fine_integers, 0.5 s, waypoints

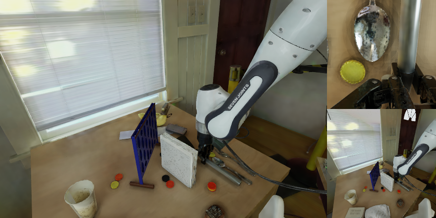R 542 -52 20, -1 0 -100, 35 94 0, 19. Camera 425 524 587, 41 -78 -47, -90 -44 -6
54155,-5191,1991,-5608,-30839,39,1925

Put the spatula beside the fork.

54481,-5104,10428,-5836,-30832,3,0
